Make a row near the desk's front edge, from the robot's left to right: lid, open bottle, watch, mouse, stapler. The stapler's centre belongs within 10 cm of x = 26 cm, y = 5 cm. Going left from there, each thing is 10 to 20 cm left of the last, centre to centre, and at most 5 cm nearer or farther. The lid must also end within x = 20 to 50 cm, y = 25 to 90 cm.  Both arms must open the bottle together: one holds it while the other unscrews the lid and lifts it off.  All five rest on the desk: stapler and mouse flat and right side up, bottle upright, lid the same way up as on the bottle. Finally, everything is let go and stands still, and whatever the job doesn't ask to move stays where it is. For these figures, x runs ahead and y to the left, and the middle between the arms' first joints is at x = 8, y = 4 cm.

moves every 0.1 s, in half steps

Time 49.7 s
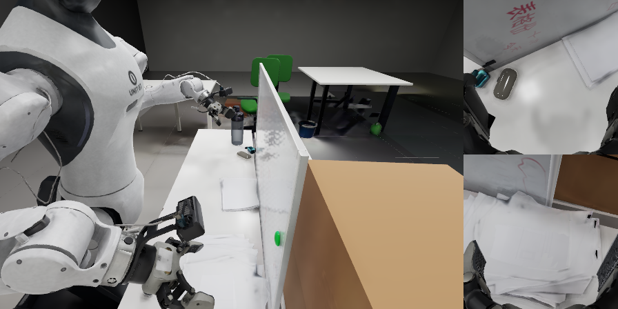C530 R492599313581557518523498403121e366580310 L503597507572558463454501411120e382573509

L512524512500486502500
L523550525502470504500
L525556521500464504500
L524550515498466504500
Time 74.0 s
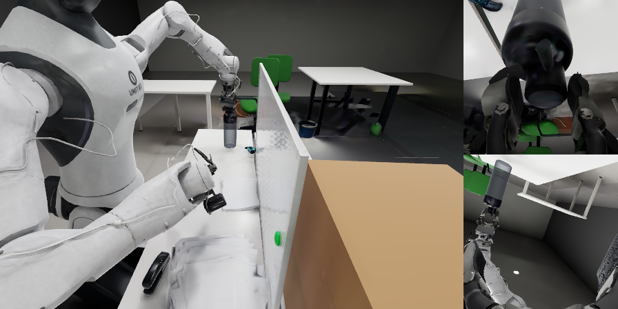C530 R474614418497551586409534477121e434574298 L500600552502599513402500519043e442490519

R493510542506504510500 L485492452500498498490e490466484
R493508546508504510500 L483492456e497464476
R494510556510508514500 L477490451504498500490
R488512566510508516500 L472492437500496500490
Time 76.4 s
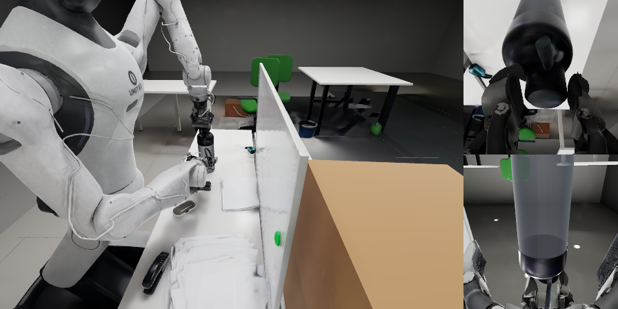C530 R471629475508527596400500508121e432594346 L470603488502599513400501505043e440471503

R499504536 L479520463
R501504530 L492508484
R501504530
R501504528e495498534
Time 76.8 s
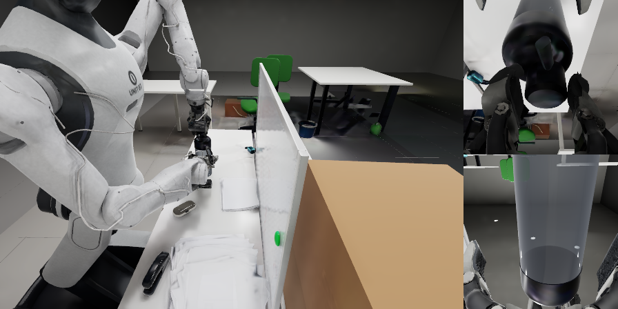C530 R471631480508527596400501508121e432593353 L468605484501599514400500506043e443472502

R499502524e493498528
R499500518
R500500516
R500500516
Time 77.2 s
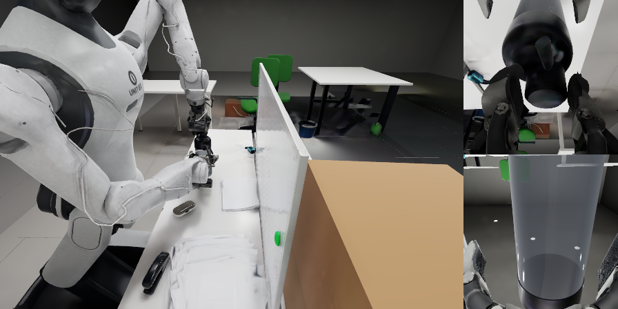C530 R472632484508527596400500508121e432592357 L468605484501599514400500506043e443472502

R500498516
R500498516
R500498512
R498496508
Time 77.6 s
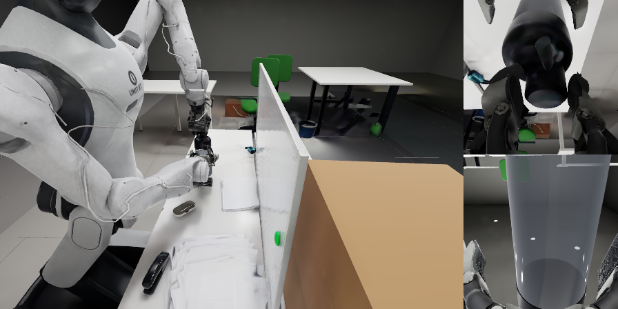C530 R472632486508527596400500508121e432591359 L468605484501599514400500506043e443472502

R498496504
R498496504
R498496504
R498496504
R498496502
hold
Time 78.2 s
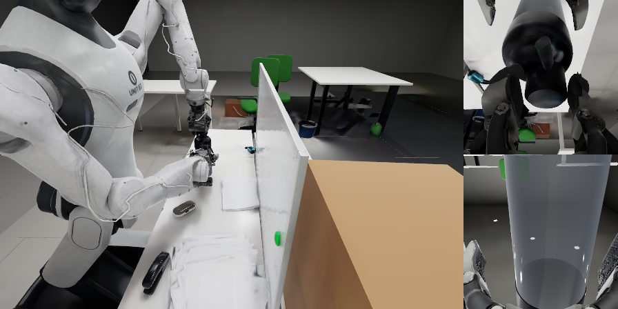C530 R472632486508527596400500508121e432591359 L468605484501599514400500506043e443472502

hold
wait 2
R496500500
R490500500
R488502500
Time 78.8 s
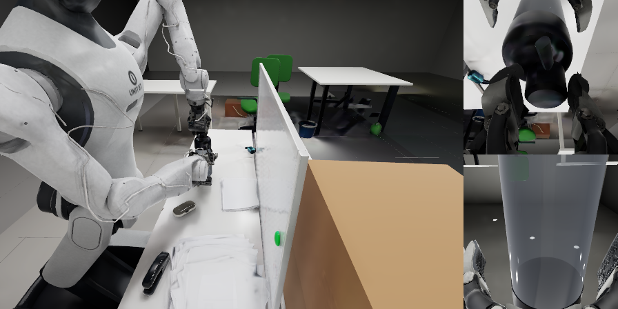C530 R470631486508527596400501508121e432592359 L468605484501599514400500506043e443472502

R490504500
R496504498
hold
hold
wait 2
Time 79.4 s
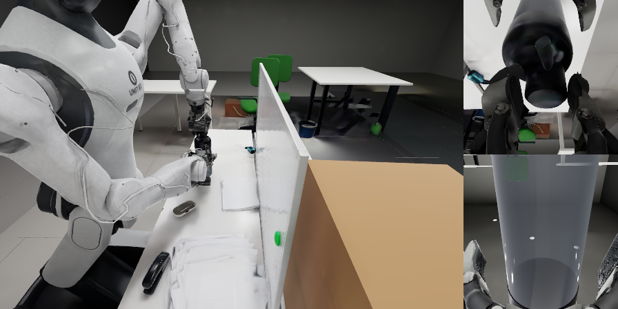C530 R470632486508527596400501508121e431592359 L468605484501599514400500506043e443472502

R500500500500500500460
R500500500500500500460
R500498500500500500460
R500498500500500500472
